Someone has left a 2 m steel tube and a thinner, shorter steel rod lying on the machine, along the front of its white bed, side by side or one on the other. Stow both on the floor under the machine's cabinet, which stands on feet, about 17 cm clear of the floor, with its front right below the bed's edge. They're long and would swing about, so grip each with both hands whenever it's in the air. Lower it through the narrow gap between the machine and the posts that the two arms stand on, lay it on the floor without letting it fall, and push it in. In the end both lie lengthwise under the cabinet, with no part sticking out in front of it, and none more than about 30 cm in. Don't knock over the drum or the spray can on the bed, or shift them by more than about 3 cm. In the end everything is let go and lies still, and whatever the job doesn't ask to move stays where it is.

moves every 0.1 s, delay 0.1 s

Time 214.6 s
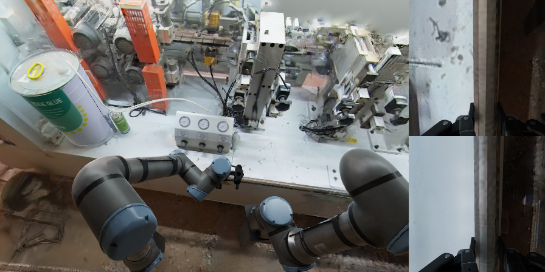C558 R698762329504596527486527405031 L518763355504596527486527405030

R497504478510501498490 L498503485510501499490
R497509481510501499490 L498507487510501499490
R498512483510501499490 L498512488510501499490
R498516486511501499490 L498515489511501498490
R498518487511501498490 L498518489511501498490
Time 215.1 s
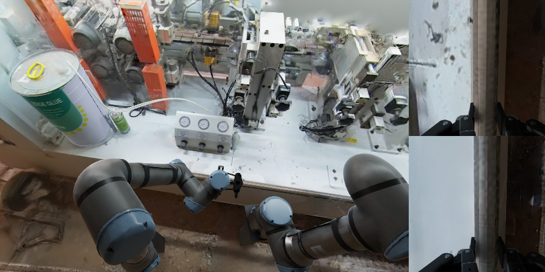C558 R698765323505593537486537408031 L518765351505593537485537408030

R498514490509501498490 L498514491509501499490
R499516492508500498490 L498516492508500499490
R499517494507500499490 L499518493507500499490
R499519495507500499490 L499520494506500499490
R499521495506500499490 L499522494506500499490
